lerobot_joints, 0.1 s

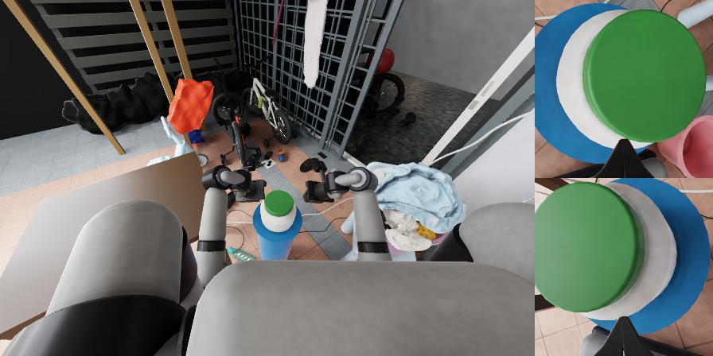R joints 13 4 -2 -129 43 90 19, 470 -79 719, 40 41 -82, 19 -91 -36, 0. L joints 13 4 -1 -130 43 90 20, 471 83 722, 41 -40 -82, -18 -91 36, 0. Torso joints 517. Base. Camera 62 59 1246, 69 0 -73, 1 -100 0
{"right_j1.pos": 12.9, "right_j2.pos": 4.3, "right_j3.pos": -2.1, "right_j4.pos": -129.5, "right_j5.pos": 43.1, "right_j6.pos": 89.6, "right_j7.pos": 19.5, "right_grip.pos": 0, "left_j1.pos": 13.0, "left_j2.pos": 4.3, "left_j3.pos": -1.4, "left_j4.pos": -129.8, "left_j5.pos": 43.5, "left_j6.pos": 89.7, "left_j7.pos": 19.5, "left_grip.pos": 0, "t1.pos": 517.1, "forward.pos": 0.0, "left.pos": 0.0, "turn_left.pos": 0.0}

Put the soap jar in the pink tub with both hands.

{"right_j1.pos": 12.9, "right_j2.pos": 4.3, "right_j3.pos": -2.1, "right_j4.pos": -129.5, "right_j5.pos": 43.1, "right_j6.pos": 89.6, "right_j7.pos": 19.5, "right_grip.pos": 0, "left_j1.pos": 13.0, "left_j2.pos": 4.3, "left_j3.pos": -1.4, "left_j4.pos": -129.8, "left_j5.pos": 43.5, "left_j6.pos": 89.7, "left_j7.pos": 19.5, "left_grip.pos": 0, "t1.pos": 517.1, "forward.pos": 9.7, "left.pos": 1.3, "turn_left.pos": 0.2}
